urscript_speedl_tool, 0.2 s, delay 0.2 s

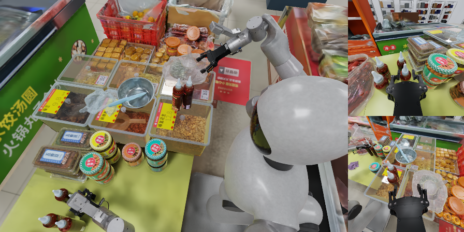R 131 592 667, -80 59 -12, -16 -1 99, 71. L -376 805 133, -84 34 43, 46 0 89, 41. Camera 992, 1 84 55, 100 -1 0

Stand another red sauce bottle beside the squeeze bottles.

speedl(in_tool([0.000, 0.000, 0.000, 0.00, 0.00, 0.00]), a=5) # right
rq_move(0) # right
speedl(in_tool([0.134, 0.152, -0.109, -0.52, -0.03, 0.21]), a=5) # left
rq_move(104) # left
